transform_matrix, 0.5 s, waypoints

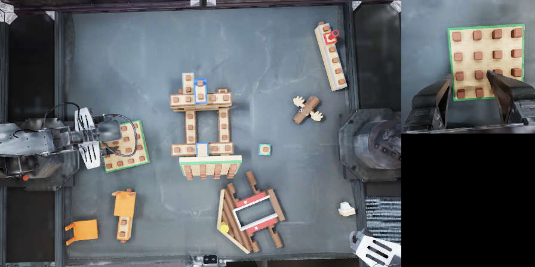R -218 -344 189, -1 0 -100, -51 -86 1, 57. L 45 269 31, 8 -40 -91, -98 -21 0, 57. Camera -8 15 856, 7 1 -100, -3 -100 -1
right matrix: 0.863 -0.505 -0.006 -0.218 -0.505 -0.863 -0.003 -0.344 -0.004 0.006 -1.000 0.189; gripper: 0.057
left matrix: 0.189 -0.978 0.084 0.045 -0.894 -0.207 -0.398 0.269 0.407 0.000 -0.914 0.031; gripper: 0.057

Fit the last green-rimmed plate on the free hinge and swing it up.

right matrix: 0.866 -0.501 -0.006 -0.218 -0.501 -0.866 -0.003 -0.343 -0.003 0.006 -1.000 0.190; gripper: 0.058
left matrix: 0.187 -0.979 0.084 0.045 -0.891 -0.205 -0.405 0.269 0.414 0.001 -0.910 0.031; gripper: 0.000
